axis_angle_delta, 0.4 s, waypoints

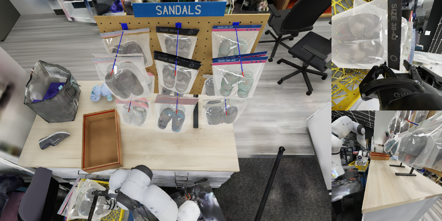R 396 513 -86, 36 83 -42, 11 40 91, 62. Camera 10 -1 1447, 48 -12 -87, -35 -94 -6

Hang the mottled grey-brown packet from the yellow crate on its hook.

position: 0.2 0.4 -0.9; rotation: -0.36 -0.75 0.56 0.1; gripper: 0.9
